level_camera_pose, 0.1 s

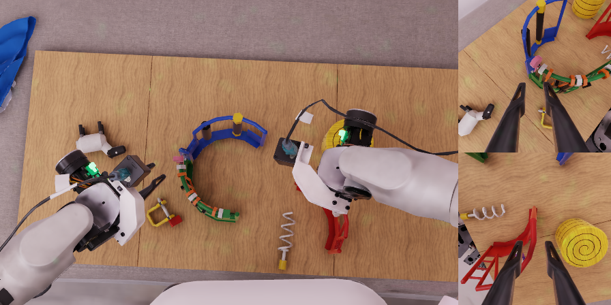R 125 915 130, -26 96 7, 31 1 95, 22. L -104 889 128, 57 64 52, 67 0 -74, 19. Camera 1058, 0 98 18, 100 0 0
R531729282474596507531501595022 L474722282557564552567500426019

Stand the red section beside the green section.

R531730282474596507531501595023
